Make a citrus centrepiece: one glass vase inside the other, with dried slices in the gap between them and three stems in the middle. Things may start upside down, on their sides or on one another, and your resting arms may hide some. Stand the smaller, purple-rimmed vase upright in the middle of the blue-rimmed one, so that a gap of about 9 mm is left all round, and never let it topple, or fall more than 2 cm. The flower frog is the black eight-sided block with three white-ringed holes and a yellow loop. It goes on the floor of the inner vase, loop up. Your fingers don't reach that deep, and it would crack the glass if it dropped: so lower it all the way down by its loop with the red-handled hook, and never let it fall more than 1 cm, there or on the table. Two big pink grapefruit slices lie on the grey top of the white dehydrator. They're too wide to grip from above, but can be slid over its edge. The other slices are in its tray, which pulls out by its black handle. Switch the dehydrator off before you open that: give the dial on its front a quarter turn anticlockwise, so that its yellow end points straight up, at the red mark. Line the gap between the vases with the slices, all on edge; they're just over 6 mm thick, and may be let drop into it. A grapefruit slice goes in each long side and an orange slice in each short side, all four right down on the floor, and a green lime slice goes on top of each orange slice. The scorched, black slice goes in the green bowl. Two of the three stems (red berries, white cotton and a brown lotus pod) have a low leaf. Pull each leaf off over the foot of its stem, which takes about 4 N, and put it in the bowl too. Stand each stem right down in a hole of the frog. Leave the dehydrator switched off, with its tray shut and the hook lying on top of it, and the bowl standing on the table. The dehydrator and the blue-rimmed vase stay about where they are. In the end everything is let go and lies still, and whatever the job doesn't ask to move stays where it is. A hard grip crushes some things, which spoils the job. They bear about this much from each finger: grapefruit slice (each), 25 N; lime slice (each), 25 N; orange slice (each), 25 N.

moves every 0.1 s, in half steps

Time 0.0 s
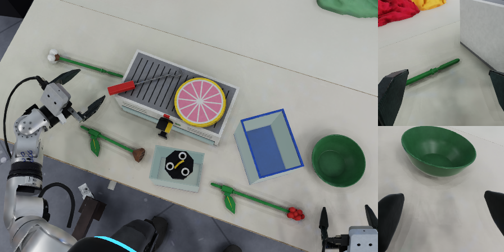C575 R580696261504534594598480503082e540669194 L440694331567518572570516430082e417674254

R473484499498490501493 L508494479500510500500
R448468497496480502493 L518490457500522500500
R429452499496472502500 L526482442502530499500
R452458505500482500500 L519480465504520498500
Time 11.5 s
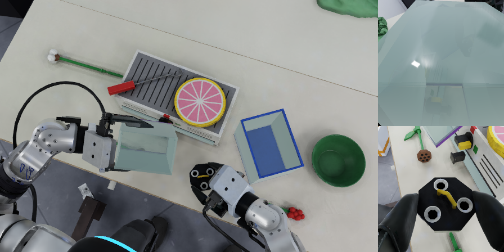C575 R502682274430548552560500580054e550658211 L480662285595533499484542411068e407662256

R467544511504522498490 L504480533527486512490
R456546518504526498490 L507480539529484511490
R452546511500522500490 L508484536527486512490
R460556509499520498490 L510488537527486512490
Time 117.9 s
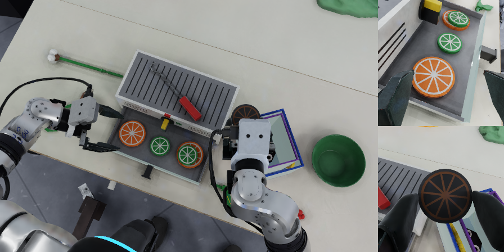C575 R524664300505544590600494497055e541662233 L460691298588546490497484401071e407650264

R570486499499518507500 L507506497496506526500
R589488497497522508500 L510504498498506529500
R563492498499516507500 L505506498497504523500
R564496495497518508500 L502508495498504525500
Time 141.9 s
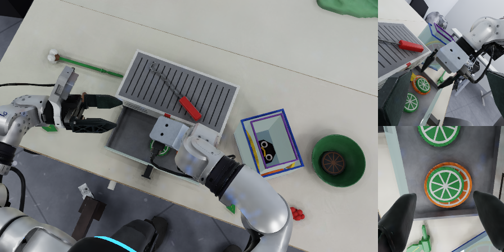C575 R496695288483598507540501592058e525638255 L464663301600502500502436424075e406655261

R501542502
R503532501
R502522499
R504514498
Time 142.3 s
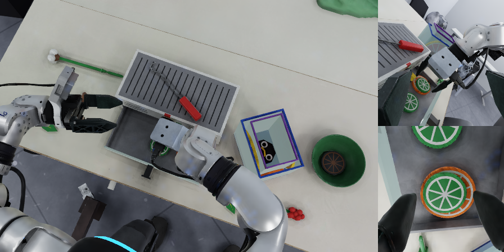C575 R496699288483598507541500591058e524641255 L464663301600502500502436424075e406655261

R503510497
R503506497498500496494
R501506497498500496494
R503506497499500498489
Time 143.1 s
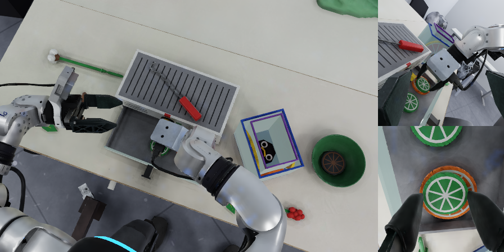C575 R496700288484598507541500591045e524642255 L464663301600502500502436424075e406655261

R499500498500500500494
R497476493498500501494
R494450487498500501504
R502440486509504516500
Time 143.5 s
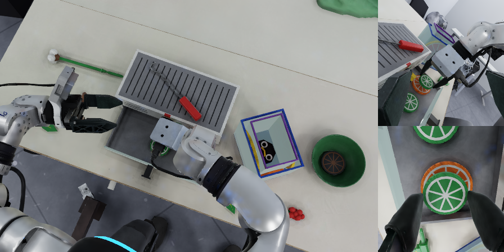C575 R497695288485598509541498591045e526640254 L464663301600502500502436424075e406655261

R514444487518510529500
R524448489526514537500
R516444491530512537500
R518442492534512535500
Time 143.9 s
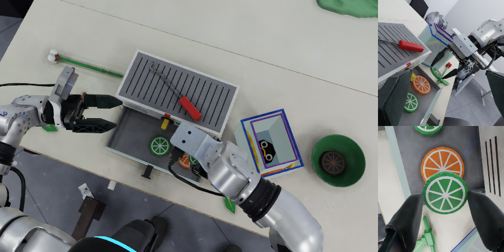C575 R503689285469592523551496586045e539642245 L464663301600502500502436424075e406655261

R522438494536514534500
R522436496536514534500e557506423
R523436498536516534500e549504420
R525438497536516534500
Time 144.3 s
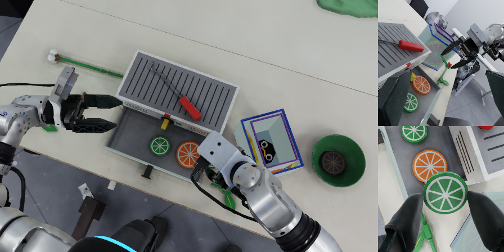C575 R510681283458580543563491577045e550644231 L464663301600502500502436424075e406655261

R524438495537516533500
R530434497541516532500
R530432499541516532500
R536432501543516531500
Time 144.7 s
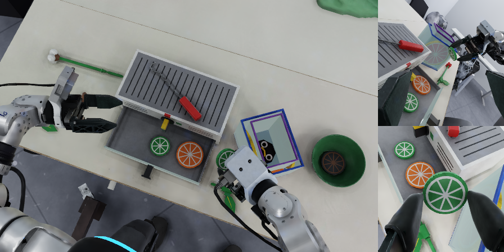C575 R516674281452562562574490567045e554646215 L464663301600502500502436424075e406655261

R538430500543516531500
R539432500544516528500
R541432499546516527500
R546436499547518525500
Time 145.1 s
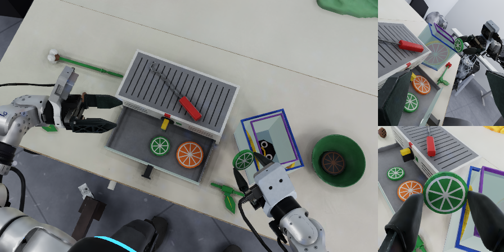C575 R524668280451538578583492555045e553648201 L464663301600502500502436424075e406655261

R552440498546520523500
R554450497545520521500
R555460495543520522500
R536472497530512513500
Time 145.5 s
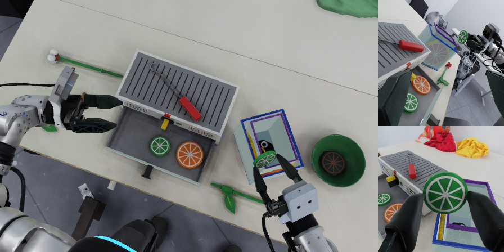C575 R531663279458515589590494544045e549653193 L464663301600502500502436424075e406655261

R532482494527512510500
R529492491524512509500
R533496489524514513500
R521494493516508506500
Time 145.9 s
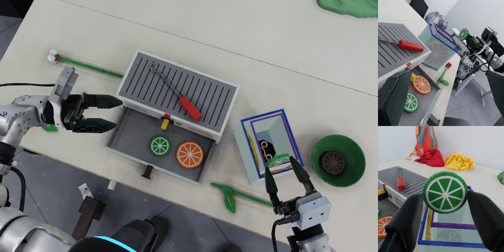C575 R537662279465499594594496535045e546659191 L464663301600502500502436424075e406655261

R517498494513506505500
R513500494513506505500
R515504493514506507500
R511506491511506506500
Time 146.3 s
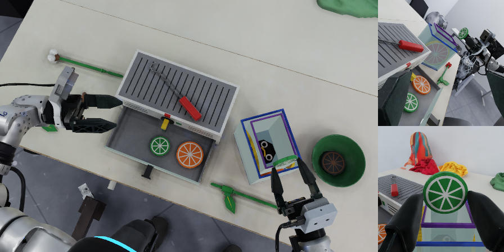C575 R541662278470489595595497530045e543663191 L464663301600502500502436424075e406655261

R511508491510506507500
R511508491511506506500
R506504493509502505500
R500502496
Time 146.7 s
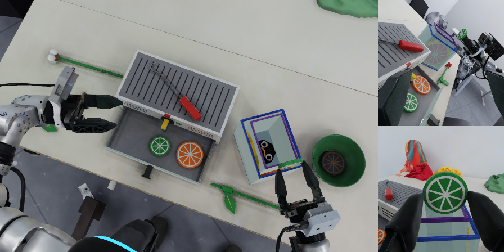C575 R543663278474483595597498526045e541666191 L464663301600502500502436424075e406655261

R497498497
R495498498
R494498496
R494498496
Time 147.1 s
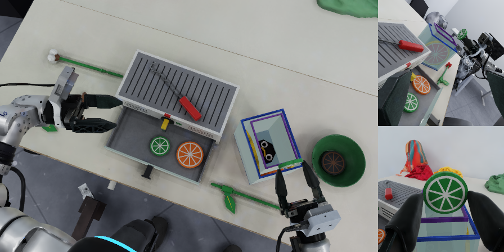C575 R543663278474483595596498526045e541666191 L464663301600502500502436423075e406655261

R494498496
R497498497
hold
hold
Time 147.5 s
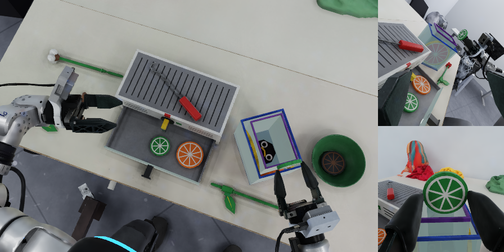C575 R542663277473482595596498527045e540666190 L464663301600502500502436423075e406655261

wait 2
R500518500497502499500
R500530500
R500536500
R499528503
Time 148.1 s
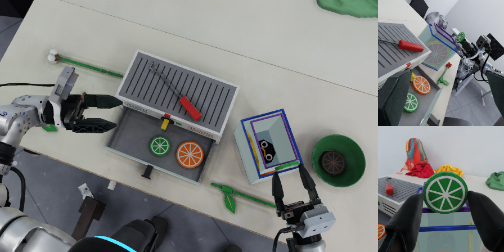C575 R542667277474483595596499526045e539667191 L464663301600502500502436423075e406655261

R498518505
R498518505
R499520503
R501520502
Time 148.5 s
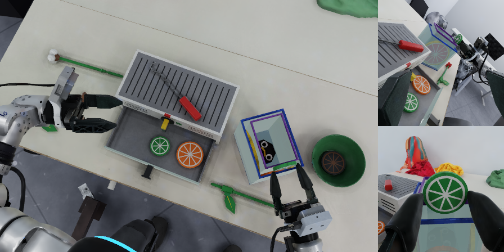C575 R542670277474483595596498526045e538669192 L464663301600502500502436423075e406655261

R501520502
R501516502
R500514500
R498512501
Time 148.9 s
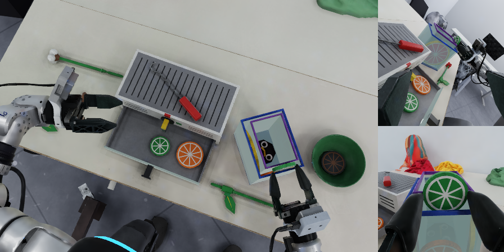C575 R542672277474483595597498526045e537670192 L464663301600502500502436423075e406655261

R498510501
R498506501
hold
hold
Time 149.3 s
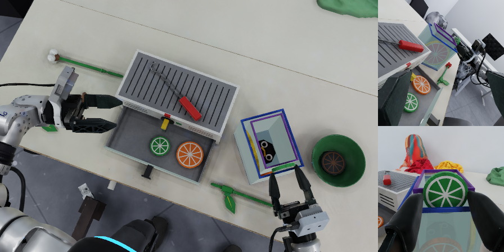C575 R542673277474483595596498526045e537670192 L464663301600502500502436423075e406655261

hold
hold
R499502503497500499514
R499500503499500498511
R498500501500500500507
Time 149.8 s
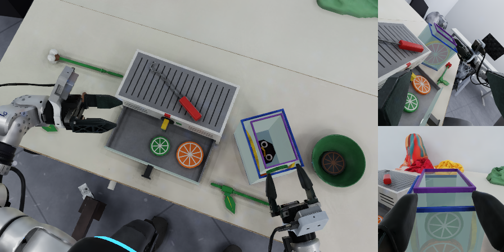C575 R542673278474484595596498526056e537670192 L464663301600502500502436423075e406655261

R500500500
hold
hold
R505478487
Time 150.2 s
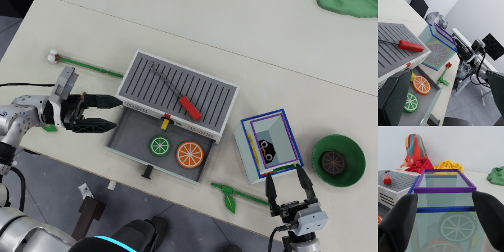C575 R542673278474484595596498526056e537670193 L464663301600502500502436423075e406655261

R509456472
R491452476489494490500
R472460491482488480500
R453476504475482474500
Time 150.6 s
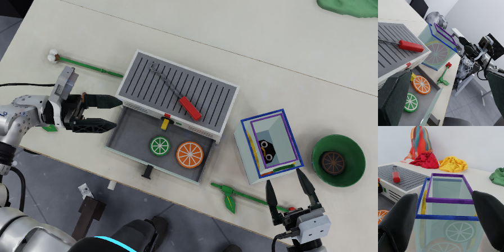C575 R540668274469492595595493530056e541663187 L464663301600502500502436423075e406655261

R448486506474482472500
R446494507472484473516
R444496508472484473516
R442500509472484473510
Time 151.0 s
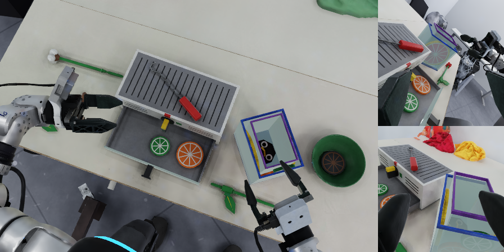C575 R529665275458515589588481545071e547654190 L464663301600502500502436423075e406655261

R441508510472484473500
R438524509467484476500
R438538509464484475500
R442554507459486477500
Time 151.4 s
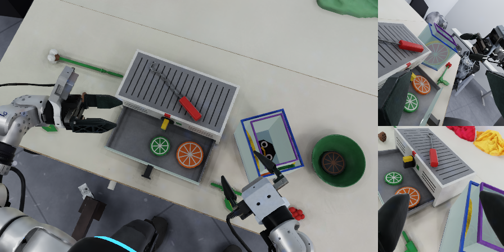C575 R518666278452535580578474558072e552648200 L464663301600502500502436423075e406655261

R445568505455486479500
R452578505454488481500
R454584506451488480500
R463584510451490479500
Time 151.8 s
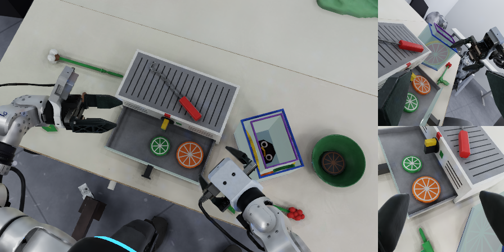C575 R507675281449557565568480571072e553650216 L464663301600502500502436423075e406655261

R468582512452490478500
R488560508467498485500
R493554510471500485500
R493544514474498486500
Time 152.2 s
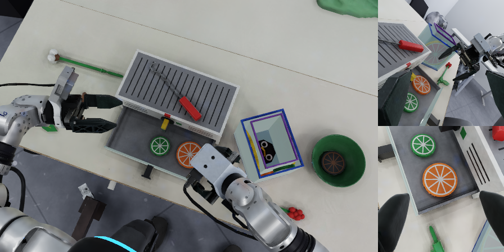C575 R502685282452573549562490577072e549651229 L464663301600502500502436423075e406655261

R487540519474496488500
R501530513482500490500
R501524513487502491500
R500518515490500492500
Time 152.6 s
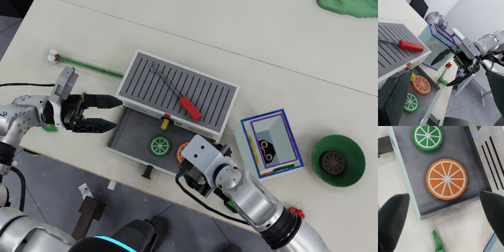C575 R501690283455580540561495579072e545651236 L464663301600502500502436423075e406655261

R497516517490500492500
R501516517491500491500
R500514515492500493500
R500512515492500493500
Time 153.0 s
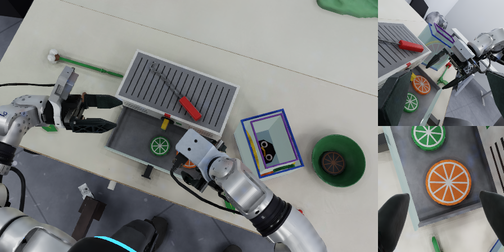C575 R499693285457584533559498581072e542650240 L464663301600502500502436423075e406655261

R500510515493500494500
R500506513495500494500
R503502512
R502498510
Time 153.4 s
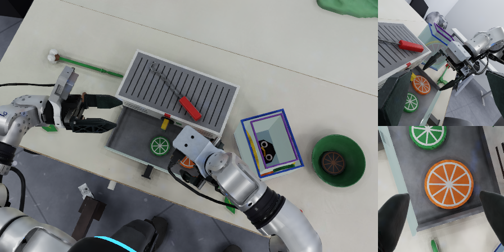C575 R498695286459587529558500581072e540650243 L464663301600502500502436423075e406655261

R504496509
R502494510
R502492510
R502492510
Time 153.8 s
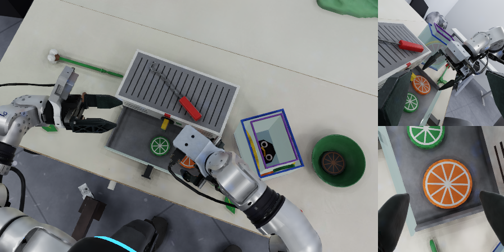C575 R498695286460587529558500581072e540650243 L464663301600502500502436423075e406655261

R501494506
R502496504
R502496504
R499496503
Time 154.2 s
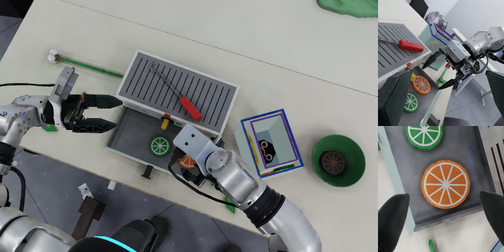C575 R499695287460587530558499581072e540649243 L464663301600502500502436423075e406655261

hold
hold
hold
hold
R497514503
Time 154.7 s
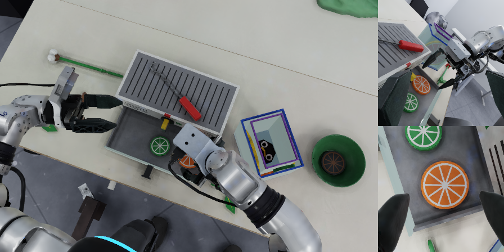C575 R499695287460587530559499581072e540650243 L464663301600502500502436423075e406655261

R493528508
R492538510500502500500
R494542507
R497532503
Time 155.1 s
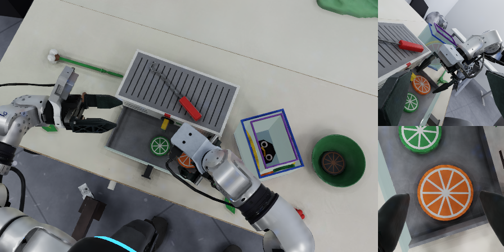C575 R497700288460587530559499580072e538652244 L464663301600502500502436423075e406655261

R499522503
R500512500
R499508498
R500506496500500500494
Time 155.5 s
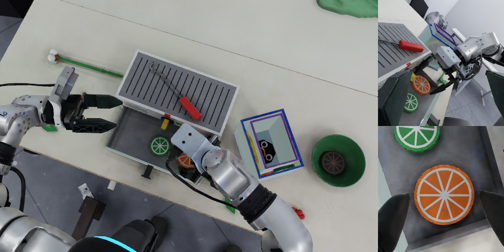C575 R497701289460587531560499580071e537653244 L464663301600502500502436423075e406655261

R501506497498500501494
R498504496498500501489
R499502498500500500489
R499502498500500500489
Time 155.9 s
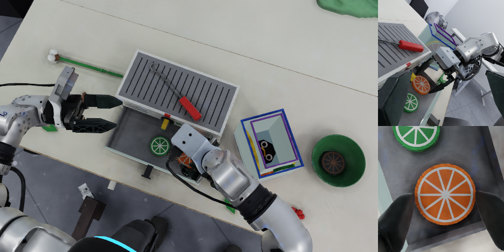C575 R497702289460587530560499580061e537653244 L464663301600502500502436423075e406655261

R499502498500500500489
R499502498498500501494
R499502498498500501494
R498476492500500500494
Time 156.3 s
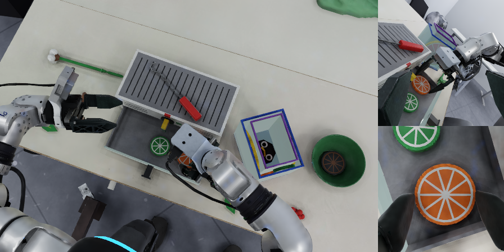C575 R497702289461587531560499580061e538653244 L464663301600502500502436423075e406655261

R497452488500500500504
R492436486512490497500
R486436489524480495500
R487442491533472491500
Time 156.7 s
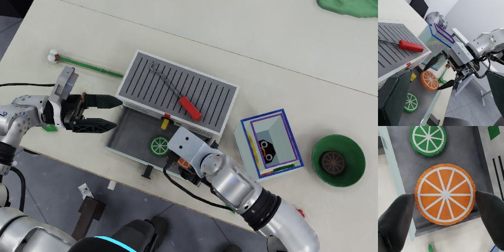C575 R496693286461585534554491584061e540650243 L464663301600502500502436423075e406655261

R484442494536470492500
R486442502538470491500
R488446508539470489500
R490448511539470489500
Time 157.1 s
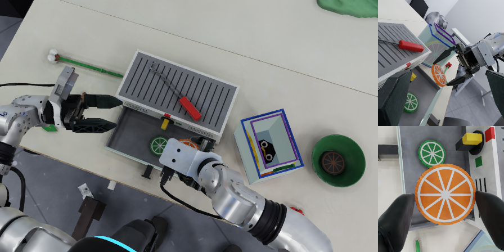C575 R494684286458579544538470588061e543645241 L464663301600502500502436423075e406655261

R489448514539472489500
R490448518538472487500
R491448519538472487500
R494452520535476486500 L521504488497502497494
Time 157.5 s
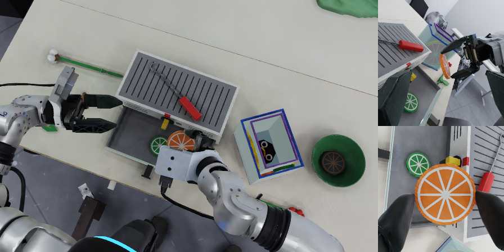C575 R493677289456573553522452585061e545641240 L464663301600502500502436423075e406655261

R495458518532480488500 L540508477494504496494
R494464516526482490500 L550510470491506495489
R501476511517490494500 L535508480494504496489
R501480511515492495500 L528506485495502498489
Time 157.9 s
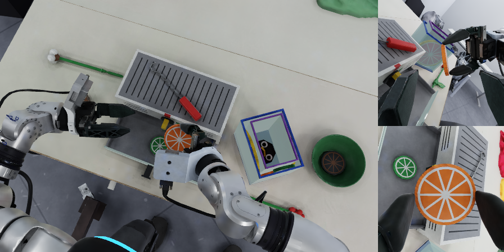C575 R492671291454567558510439578061e546637239 L471664298600500499499433426061e407658260

R501482511515494493500 L527504488493502499489
R501480513515494493500 L529502487493502499489
R501482511513494494500 L525504487493502499489
R502484510512494497500 L521504488495502498489
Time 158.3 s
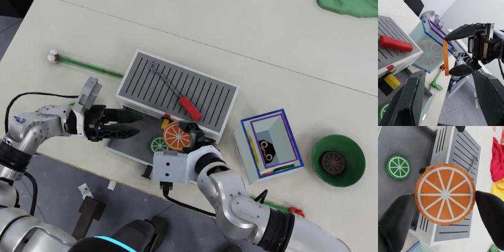C575 R492669292453565560505434575061e546636239 L475665296600500499499431428045e408660260

R502484510510496498500 L519504489495502498489
R502484510510496498500 L519502489495502498489
R502486510509496496500 L519502489495502498489
R504486509509498496500 L516502491497502499491
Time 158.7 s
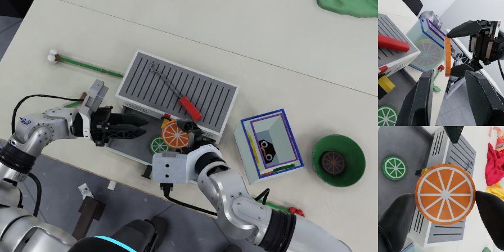C575 R491668292452563561502431572061e546636239 L477665295600499498498430429031e409661260

R506490508507500497500 L510502493497502499495
R505492506 L505500496
R505492506 L505500496
R505492506 L503500497
R505492506 L503500497
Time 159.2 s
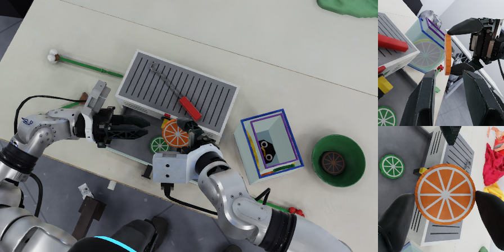C575 R492667293452562562500430571061e547635239 L478665295600499498498429429026e409662261

R502494505
R502496504
R502498504
hold
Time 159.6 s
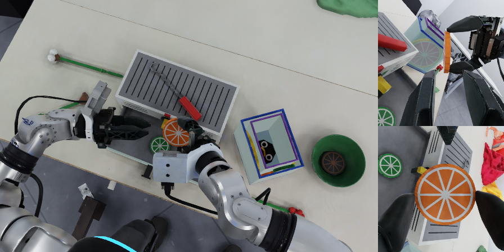C575 R492667293453562563500429570061e547635239 L479665295600499498497429430026e410662261

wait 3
L516504497
L532506494
L550506495
L557504496
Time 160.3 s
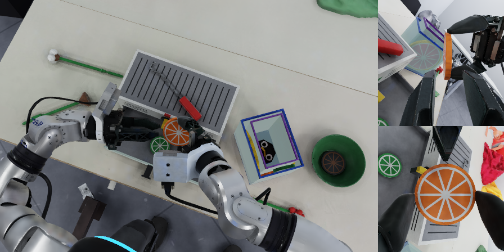C575 R492667293453562563501429570061e547635239 L483666294600498497497429430026e412664262

L543504498
L524506495
L508504498
L504500498
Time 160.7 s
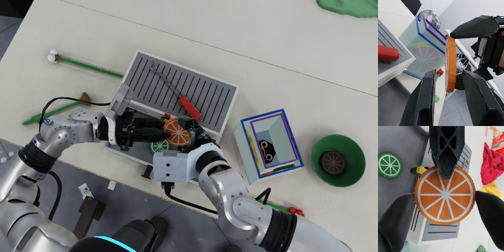C575 R492667293453562563501429570061e547635239 L489666294600499498497429430026e415666264

L502500499500502500494
L502500499500502500494
L500500500500500500489
L498502501500500500489
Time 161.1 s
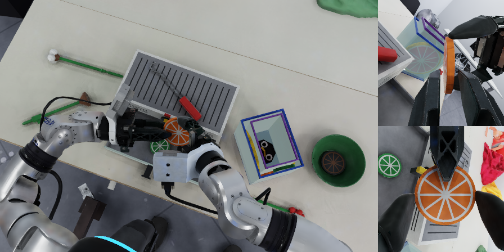C575 R492667293453562563501429570061e547635239 L490666293600498497497429430015e415666264

L498502501500500500490
L498500501500500500493
L499502503
hold
